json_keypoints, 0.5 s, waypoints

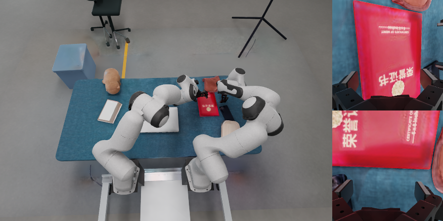R 546 -479 43, -1 13 -99, 100 4 0, 85. L 519 -319 67, 1 -56 -83, 1 -83 56, 85. Camera -189 -10 1253, 46 -2 -89, -3 -100 1
{"right": {"points": [547.3, -495.0, 162.4, 493.6, -481.6, 43.7, 598.4, -477.1, 43.1]}, "left": {"points": [518.1, -251.9, 166.5, 519.5, -362.7, 96.7, 518.0, -276.0, 37.7]}}

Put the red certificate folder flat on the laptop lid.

{"right": {"points": [550.6, -492.4, 128.5, 497.6, -479.6, 9.4, 602.5, -475.3, 9.4]}, "left": {"points": [521.9, -257.0, 133.8, 523.2, -368.5, 65.1, 522.0, -282.3, 5.3]}}
